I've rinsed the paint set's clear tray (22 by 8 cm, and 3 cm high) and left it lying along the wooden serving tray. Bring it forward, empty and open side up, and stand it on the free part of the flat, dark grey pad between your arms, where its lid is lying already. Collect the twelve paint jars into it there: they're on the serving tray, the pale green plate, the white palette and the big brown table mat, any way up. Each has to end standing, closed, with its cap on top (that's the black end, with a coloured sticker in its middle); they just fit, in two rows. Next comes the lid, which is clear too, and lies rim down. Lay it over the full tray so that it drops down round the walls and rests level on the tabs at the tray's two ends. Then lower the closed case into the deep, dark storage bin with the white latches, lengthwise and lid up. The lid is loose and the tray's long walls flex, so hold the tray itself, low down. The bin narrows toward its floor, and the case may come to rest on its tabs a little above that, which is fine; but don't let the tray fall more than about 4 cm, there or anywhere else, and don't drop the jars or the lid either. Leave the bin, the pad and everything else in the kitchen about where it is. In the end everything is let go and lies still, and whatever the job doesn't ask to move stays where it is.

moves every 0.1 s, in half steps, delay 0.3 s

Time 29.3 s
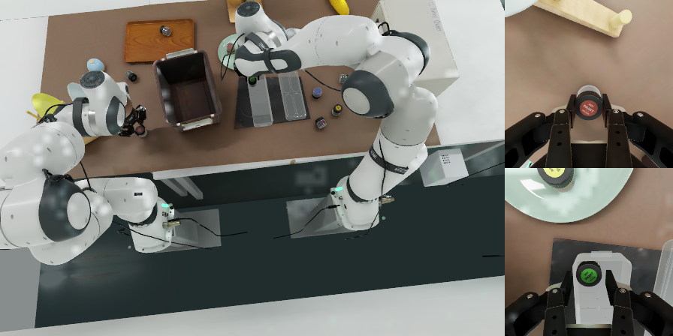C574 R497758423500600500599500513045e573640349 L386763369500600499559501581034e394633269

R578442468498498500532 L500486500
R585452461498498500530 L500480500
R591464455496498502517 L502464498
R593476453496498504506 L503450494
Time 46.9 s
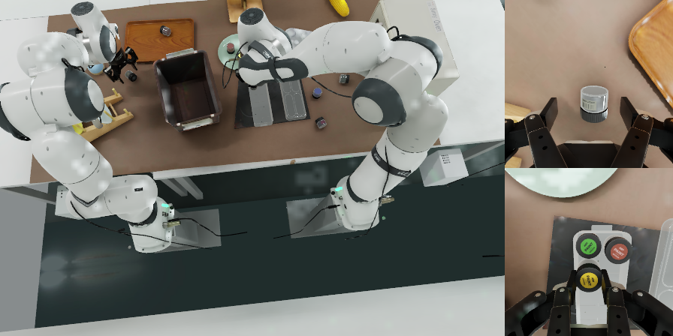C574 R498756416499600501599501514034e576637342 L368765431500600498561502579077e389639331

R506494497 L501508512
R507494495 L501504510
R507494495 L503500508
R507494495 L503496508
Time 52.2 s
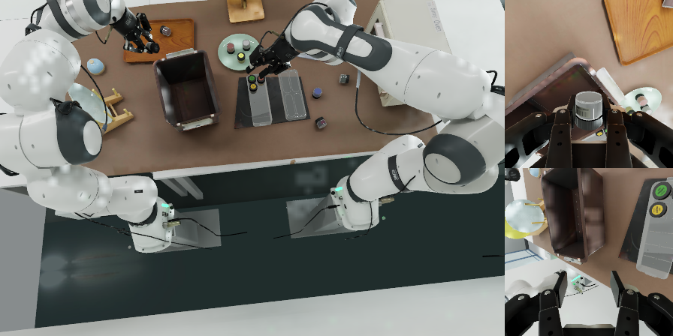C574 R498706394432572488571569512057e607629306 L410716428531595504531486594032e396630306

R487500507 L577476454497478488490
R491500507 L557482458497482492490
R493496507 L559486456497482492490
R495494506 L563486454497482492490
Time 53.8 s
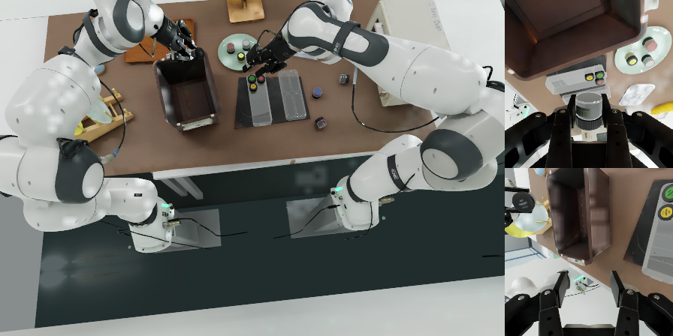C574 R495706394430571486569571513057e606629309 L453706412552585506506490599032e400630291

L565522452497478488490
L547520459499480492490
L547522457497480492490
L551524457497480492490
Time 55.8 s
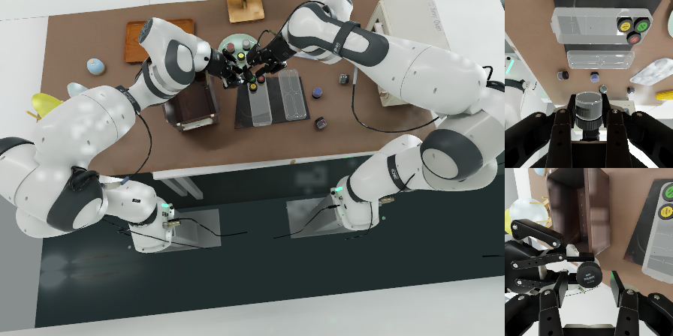C574 R495706394430570486569571513057e606629309 L493712394568573510485500599032e401630284

L504496504500492500490
L500500504500492502490
L500500504500492502490
L500500504502494502490
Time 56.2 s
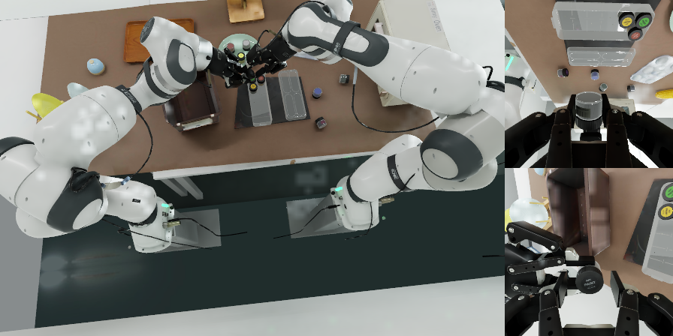C574 R495706394430570486569571513057e606629309 L494710394568573510484501599032e402630284

L498500504502494502490
L498502504
L496504502
L494506499
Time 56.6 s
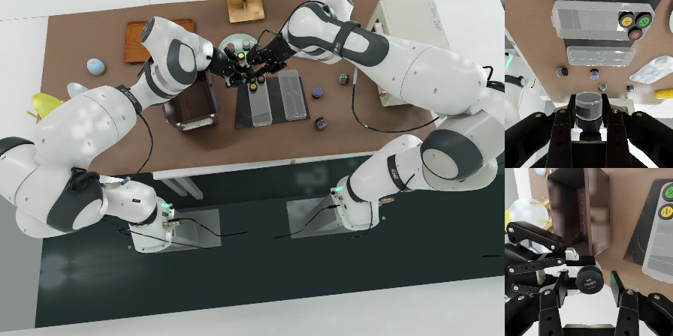C574 R495706394430570486569571513057e606629309 L494710394568573511483501599032e402630284

L492506499
L492506499
L492506499
L494504499
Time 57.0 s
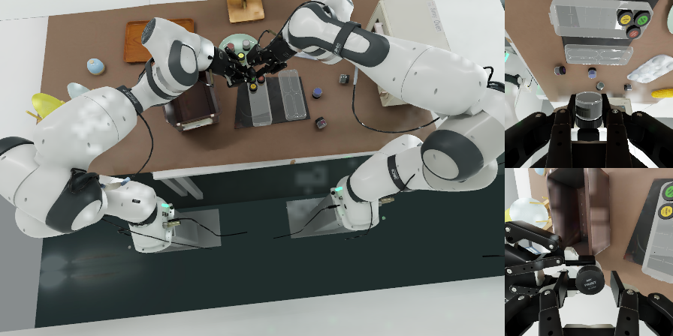C574 R495706394430570486569571513057e606629308 L495709395568572513481500598032e401630284

L496504498
hold
hold
hold
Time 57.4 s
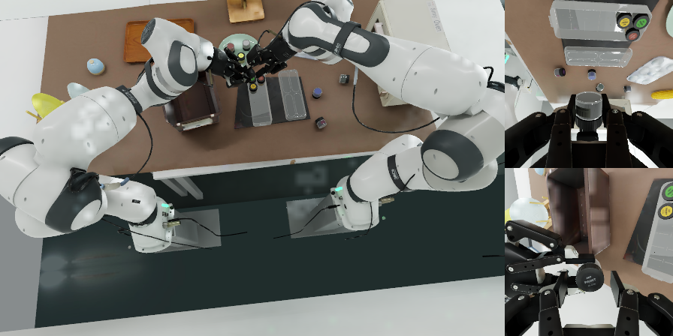C574 R495706394430570486569571513057e606629308 L494710395567573512481500598032e401630284

hold
hold
R500500500500500500460
R500500500500500500460
R500500500500500500460
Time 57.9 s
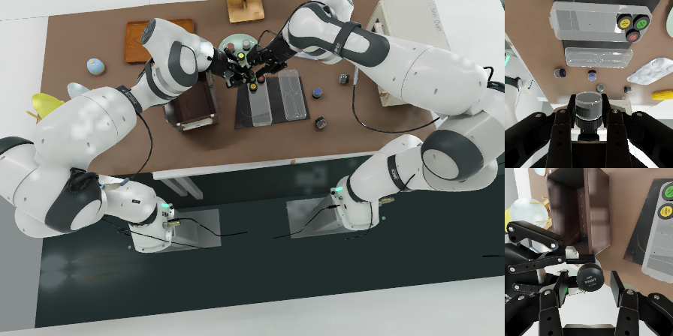C574 R496706394430570486569571513057e606629308 L494711394567573512482500598032e401630284

R500500500500500500461
R496498500500500500467
R496498500500500500467
R496498500500500500467 L500498500500500500524
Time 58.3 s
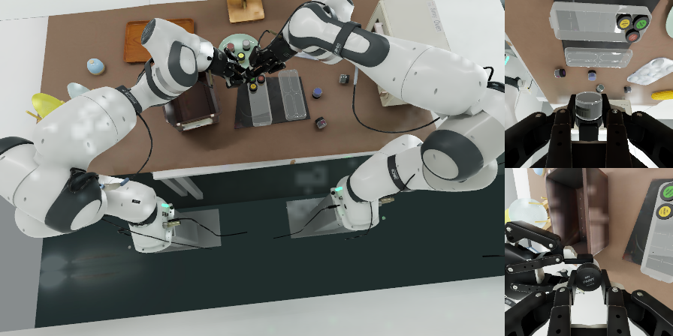C574 R496706394431571486570571513033e606629308 L494711394567573512482500598032e401630284

L500498500500500500524
R498502500 L494492499500500500524
R500506500 L488486497500500500517
R504516500 L470472499500500500505
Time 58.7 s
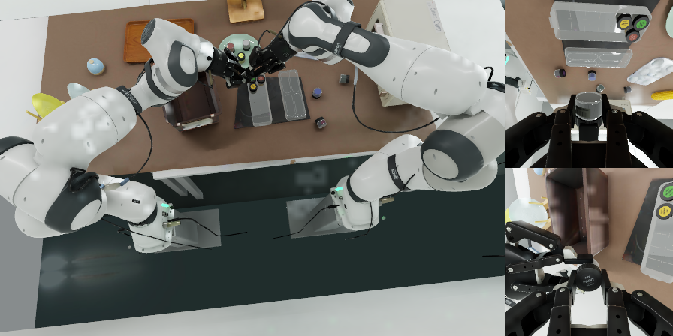C574 R496706394431571486570571513033e606629308 L494711394567573512482500598036e401630284

R510526501 L454460499500502502500
R516540506503500494490 L432460511501506506520
R521550510503500488490 L417464522503508510520
R521548514505500488490 L427472525501508510519
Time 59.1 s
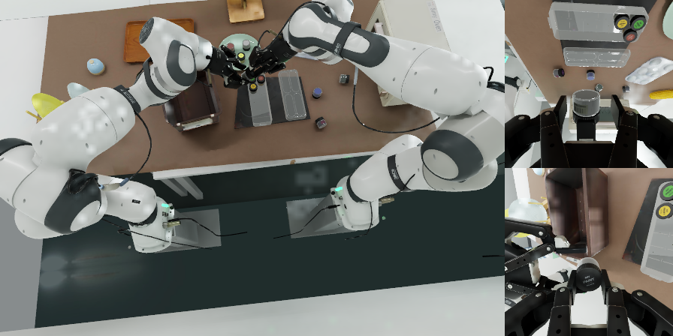C574 R496707394431571486570571513033e606629308 L493709395567573513481500598056e401630283

R518552520506502481490 L432486537501510510507
R516558524507502475490 L437498548503512512500
R513564528507502471490 L434506557505514515500
R507568533507502467490 L434516570503516514500
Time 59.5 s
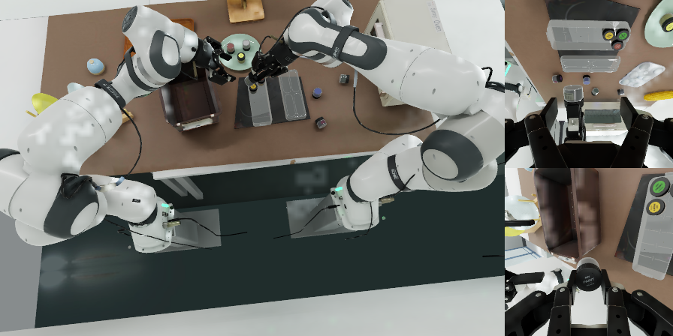C574 R499711393434574486573567513033e606629308 L482705398563576513483497598076e399631280

R504574539508504465490 L438522578503518514500
R500574542506504464490 L441528584501520514500
R492556539505502474490 L461524566499516510500
R488554543505500474490 L461526566499516510500
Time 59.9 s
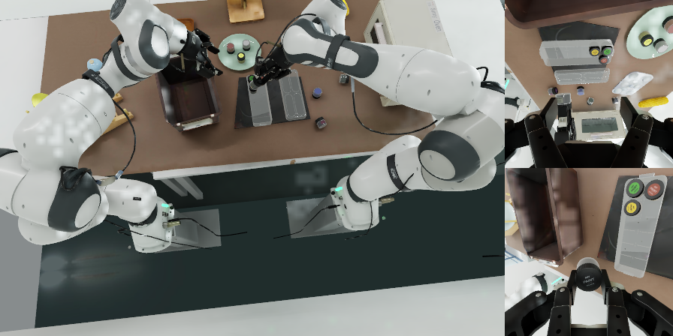C574 R503718394446583489582556514033e604629309 L471705404557581514486493599077e400630283

R489556547505500472490 L459526568499518510500
R489562549505502468490 L448528575501518512500
R484550543504502476490 L459522562499516508500
R480554540502500476490 L457526566499516508500
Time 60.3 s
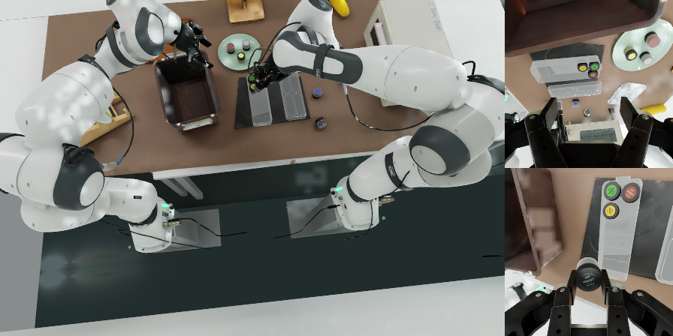C574 R505726396459591492590542514033e600629312 L463709413552585513491490599077e400630291

R480558540505500474490 L455530568499518510500
R482564540505500468490 L446532575499518512500
R480554534502500476490 L457526562497516510500
R479556530500500478490 L457528566497516510500
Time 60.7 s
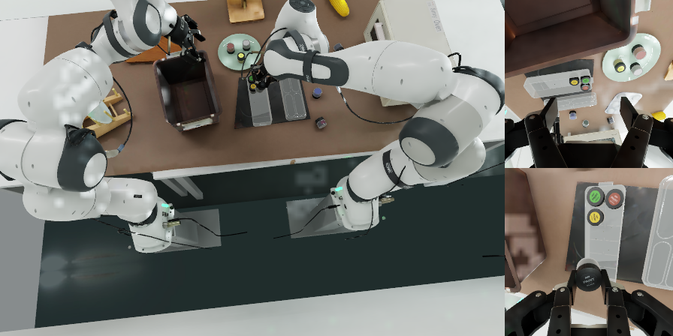C574 R506731399471595495594530514033e596629316 L457712420547587512496489599077e400630298

R481560528500500478490 L455532570497518510500
R485566527500500476490 L446536577499518512500
R482554522500498482490 L457528564497516508500
R480554518497498486490 L455532566497516508500
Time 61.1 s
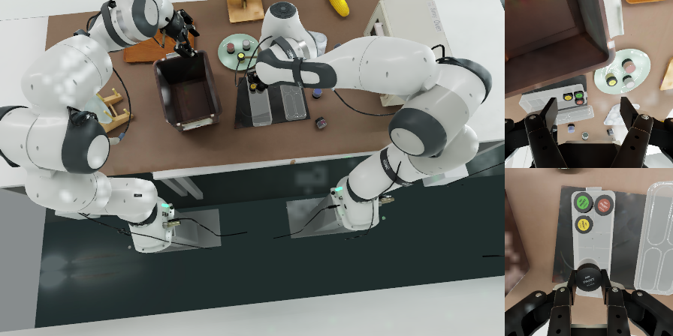C574 R506739402486599499598515513033e591629323 L449716429541591510502488599077e400631308

R482554516497498488490 L453534569497518510500
R484558516499498488490 L444538577497518512500
R483548512499498490490 L455530562497516508500
R481546512499498494490 L453534565495516508500
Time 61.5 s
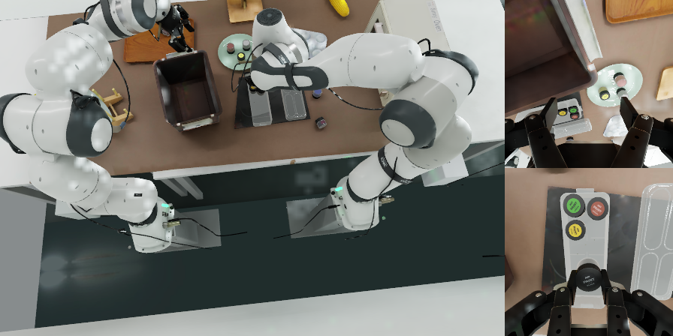C574 R506745404495600500599505512033e587630328 L442721438536593509508487599077e399633316

R478546514 L449538567495518510500
R480548516 L442542574497518512500
R478542516 L455534562495516508500
R482540520 L453538565495516508500
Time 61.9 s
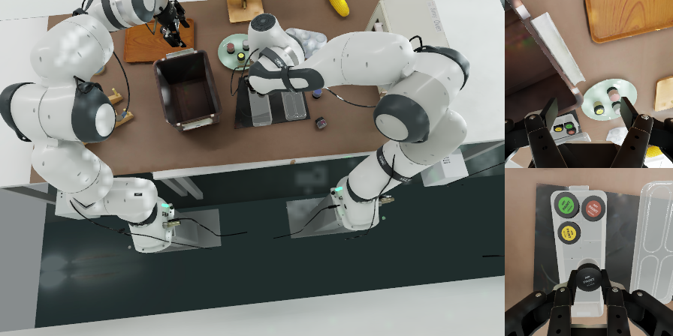C574 R507750404500600501599500512033e585631331 L436725446530595508514487598077e399636325

R486538523 L449540567495516510500
R489538527 L440544576495518512500
R489534527 L451538561495516508500
R491532531 L451542565495516508500
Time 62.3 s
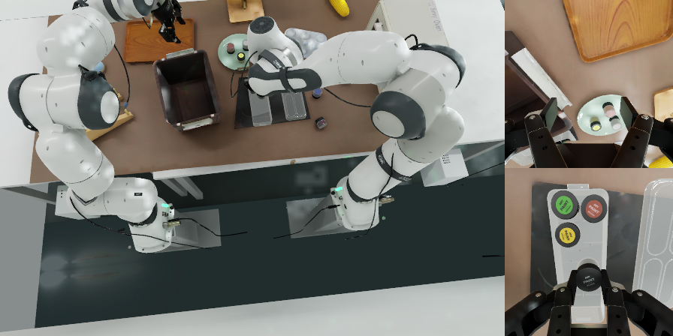C574 R507753404500600500599500512033e584632333 L429729454524597507519488597077e398640333

R492530535 L449546567495516510500
R494528540 L440550572495518512500
R492528535 L452540559493514507500
R490528537498494500490 L451546561493516507500
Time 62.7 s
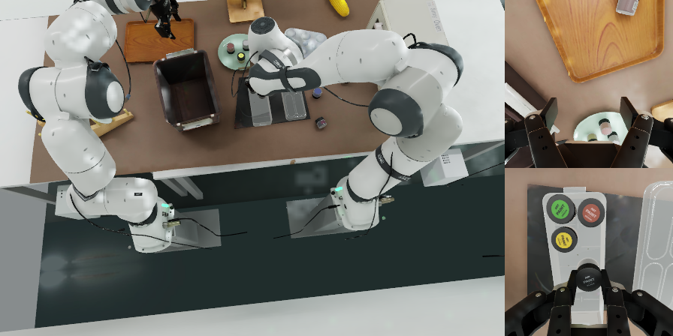C574 R507754406500600500599500511033e583632334 L423734462518598506525490596077e397645341

R488526541498492502490 L449550565493516509500
R487526545498492502490 L442556572495518512500
R488526539498492502490 L454548558495514510500
R488526539498492500490 L454556558493516509500
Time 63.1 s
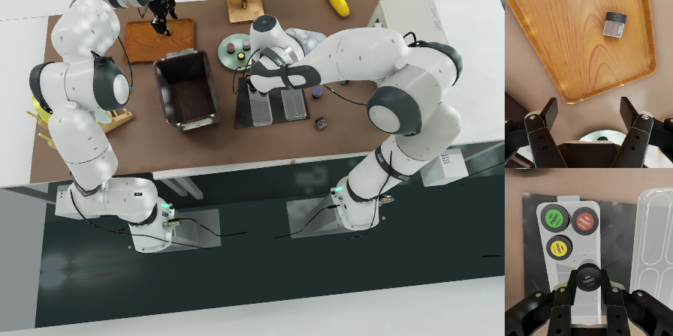C574 R509755409500600501600500510033e583633335 L417739470513599504531492595077e397652350

R486526537498490500490 L454564556493516509500
R486526537498490500490 L452566557493518511500
R484524535498490500490 L456572554493516509500
R487524531498490500490 L463572544493514507500
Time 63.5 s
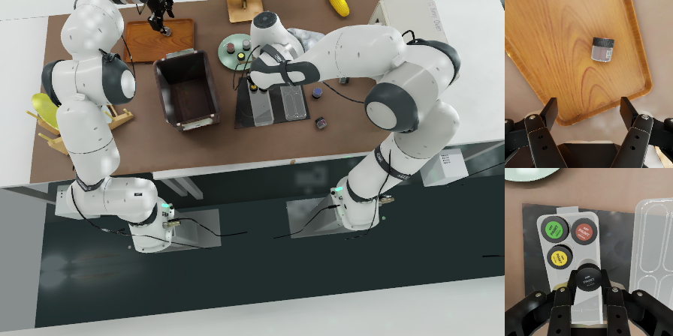C574 R509755412500600501600500509033e582633337 L410745478507600503536495593077e396660357

R487524527496490500490 L468566535495512506500
R488524523496490500490 L473556525495510506500
R488524521496490500490 L476546518496508504500
R488524519496492500490 L479538512496506502500
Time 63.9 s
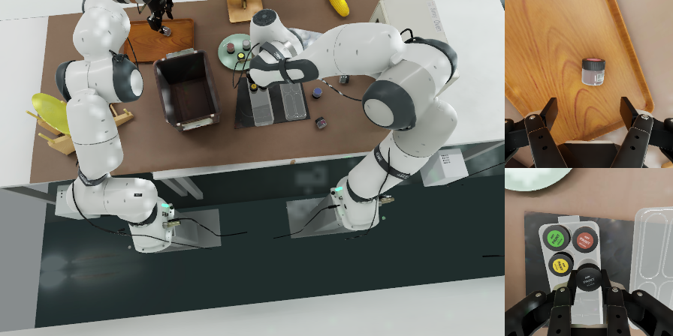C574 R508755414500600501600500509033e581634339 L406754484502600502541498591077e397670364

R490524517496492500490 L481534508496506502500
R490524515496492500490 L479532506496506500500
R490524515496492500490 L481532504496506500500
R491522513496492500490 L481534504496506500500
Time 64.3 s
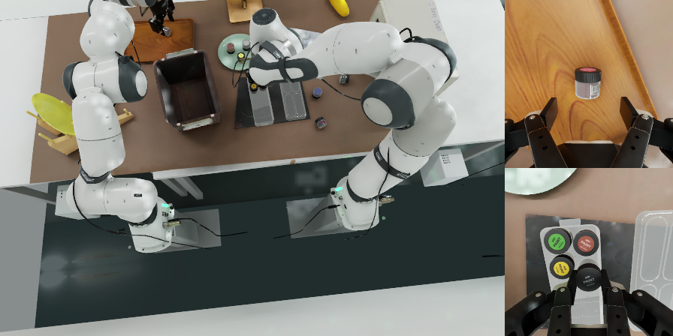C574 R508755415500600501600500509033e581634339 L405759487500600501542499591077e397675367

R493516511 L481534506498506500500
R495508506 L481530506498506500500
R498500502 L481526506
R500498496 L483520506
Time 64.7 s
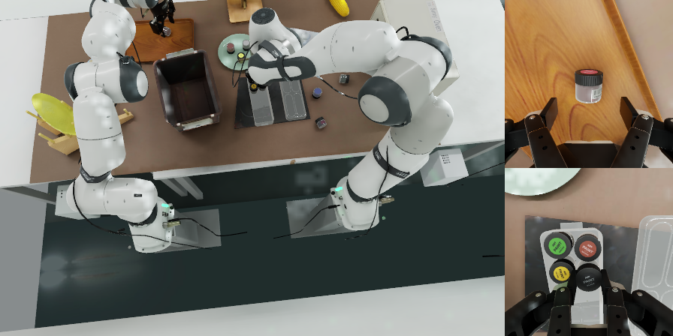C574 R507758417500600500599500512033e580635341 L405762486500600500543500590077e397676367

R503498494 L483518506
R503498494 L483518506
R503498494 L481518506
R503498494 L483516506
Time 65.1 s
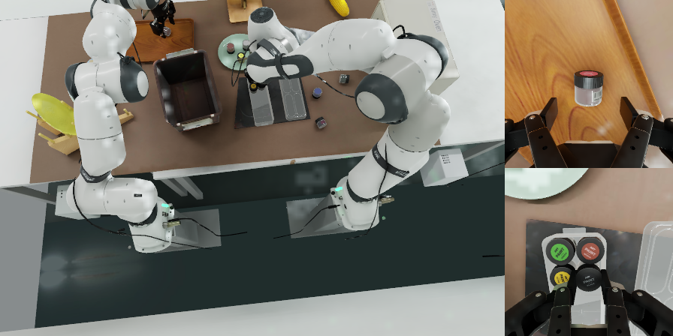C574 R506759418500600499599500513033e579636343 L405763486500600500543500590077e397677368

R503498494 L489512505
R503498494 L496506502
R503498494
R503498494 L500496496
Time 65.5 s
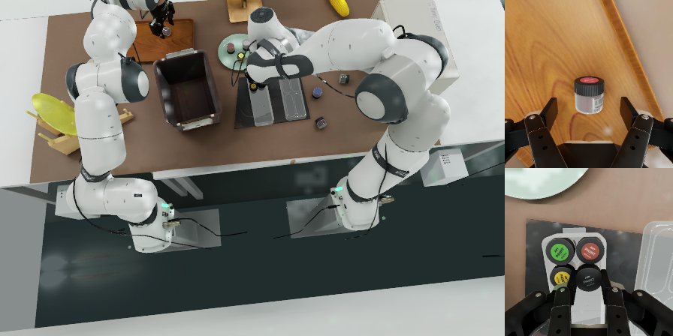C574 R506759418500600499599500513033e579636343 L403765487499600500545500589077e397678368

R503498494 L503494494
R503498494 L503494494
R503498494 L505496494
R503498494 L505498494
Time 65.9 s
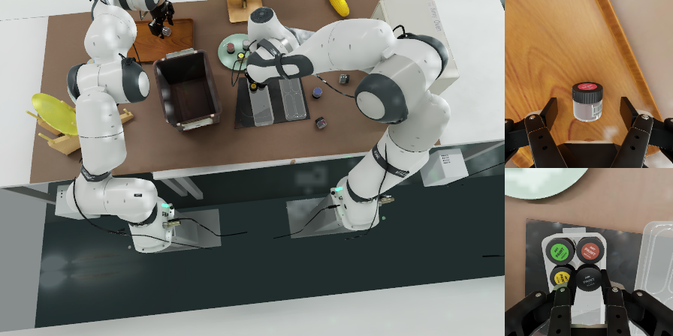C574 R506759418500600499599500513033e579636343 L402766488499600500545500589077e397680369

R503498494 L504498496
R502498496 L502498496
R502498496
hold
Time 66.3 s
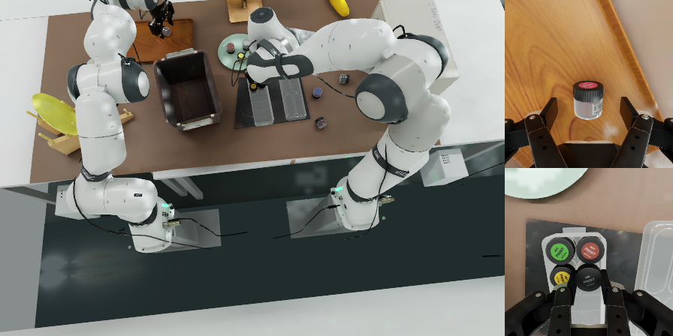C574 R506759418500600499599500513033e579636343 L403765488500600500545501589077e397680369

hold
hold
R498498504
R498498504
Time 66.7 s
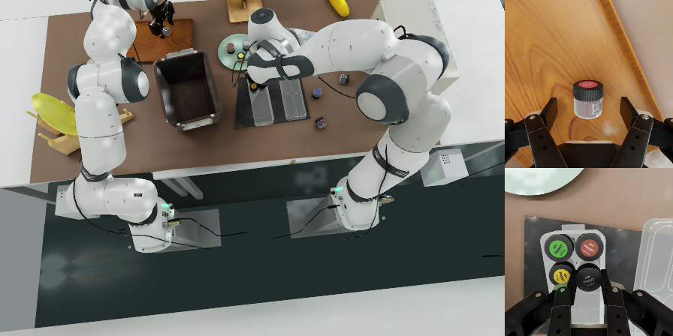C574 R507759417500600499599500514033e579636343 L403765488500600500545501589077e397680369

R498498504
R498498504
R498498504
R498498504
R498498504
R498498504
R498498504502502500514 L500502498500500500460
R498498504502502500512 L500500498500500500460
R498500504502502500512 L500500498500500500460
R498500502500500500507 L500500500500500500460
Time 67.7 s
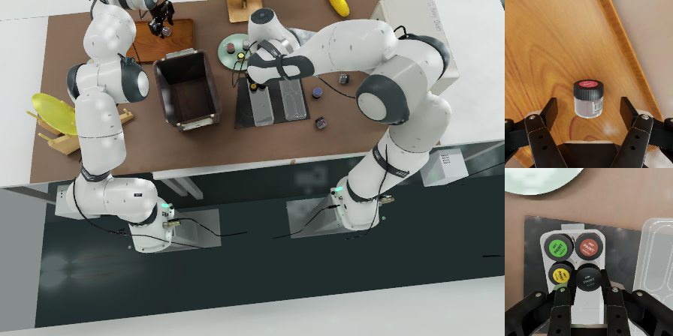C574 R507758417500600499599500514033e579636342 L403765487500600499545501589076e397679369

R498492502 L500500502500500500460
R498482502500500502500 L500502502500500500465
R498454496499500510500 L500502502500500500467
R501428490496500516500 L500502502500500500467
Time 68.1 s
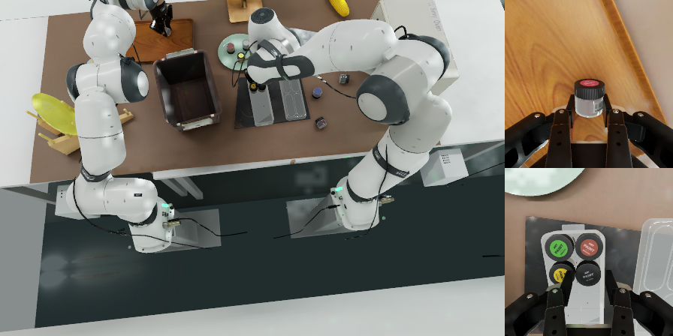C574 R507758417500600500599500513045e580636342 L403765487500600499545501589033e397679369

R504408480493498525511 L500496502500500500467
R513398473491494529511 L500490502
R519400468491492531510 L500484502
R522404460491492533500 L502470500500502498490
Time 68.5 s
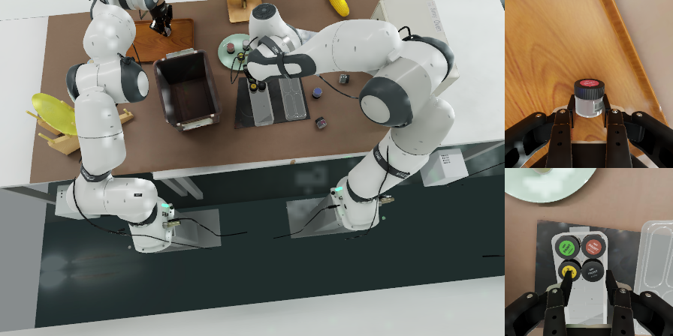C574 R505752418495600500599505512046e581634339 L403765487500600499545501589032e397679369

R521408456490494535500 L504460498500506498490
R519410454492494535500 L506450497500508496490
R516436461493494527500 L508460497500508496490
R515422453493492533500 L517448490501516494490
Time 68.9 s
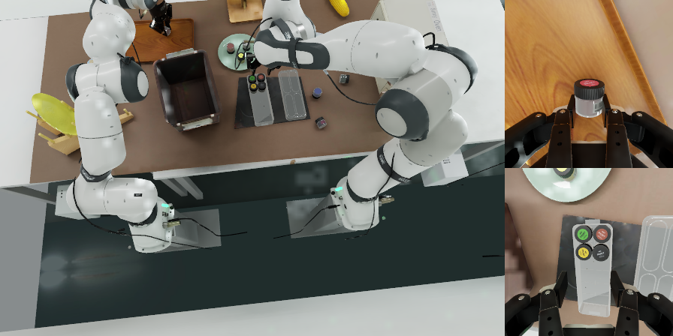C574 R505736415479598497597521513056e588631330 L403764487500600499545501589032e397678368

R510404443492492541500 L528438483501526490490
R504396438491492545500 L537436474501534488490
R503396436493492546500 L542438464501536486490
R499406436496492542500 L540446460503536488490
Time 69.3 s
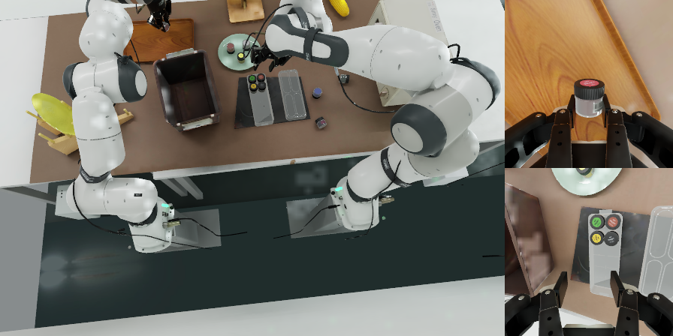C574 R506725411467594495593534513056e593629321 L403758487500600500549500587032e397676367

R481428432496492542500 L547448451503540486490
R465446432496492542500 L554448447506544484490
R469470447495494532500 L540462460505534488490
R466496458498494524500 L543464456507534489490
